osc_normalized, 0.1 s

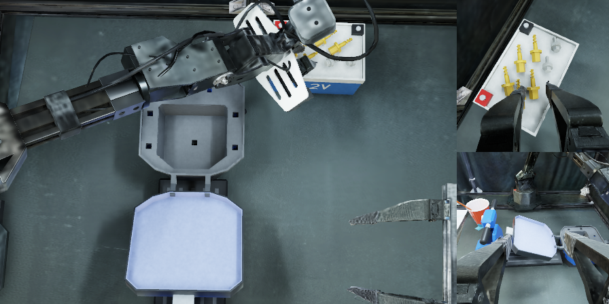R 11 -111 317, 4 98 -19, 100 -3 4, 61. L 303 -86 105, 32 -60 -73, -88 -48 1, 23. Camera 9 18 883, 19 1 -98, 2 -100 -1

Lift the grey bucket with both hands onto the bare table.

[0.063, 0.163, -0.034, -0.172, -0.009, -0.013, -0.52, -0.039, 0.141, 0.027, 0.091, 0.010, -0.083, 0.07]
